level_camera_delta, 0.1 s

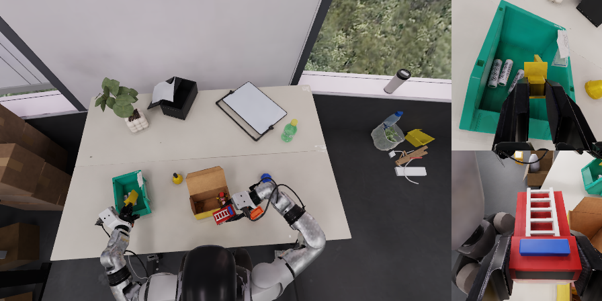R 1 800 140, -82 42 -39, -42 3 91, 40. L -382 900 190, -14 53 84, 85 -37 38, 15. Camera 1002, 0 90 43, 100 0 0

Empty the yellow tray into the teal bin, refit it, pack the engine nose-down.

R500500500500500500460 L508470486505506504485
